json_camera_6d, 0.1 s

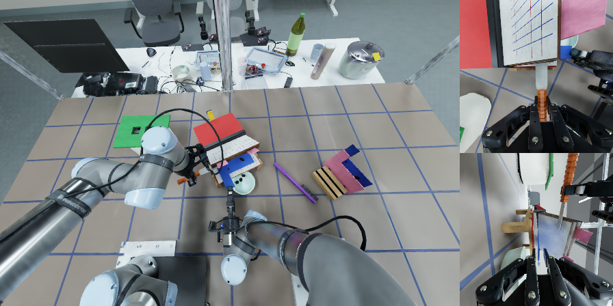R 2 165 713, -4 -91 42, -4 -42 -91, 21. L -156 95 666, 6 41 91, 43 81 -39, 21. Camera 810, -5 -42 -91
{"right": {"position": [0.002, 0.165, 0.713], "rotation": [-0.998, 0.050, 0.024, -0.042, -0.418, -0.907], "gripper": 0.021}, "left": {"position": [-0.156, 0.095, 0.666], "rotation": [0.901, -0.416, 0.126, 0.430, 0.812, -0.394], "gripper": 0.021}}

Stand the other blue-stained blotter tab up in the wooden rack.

{"right": {"position": [0.001, 0.156, 0.718], "rotation": [-0.998, 0.049, 0.025, -0.044, -0.419, -0.907], "gripper": 0.021}, "left": {"position": [-0.156, 0.095, 0.666], "rotation": [0.901, -0.416, 0.126, 0.430, 0.812, -0.394], "gripper": 0.000}}
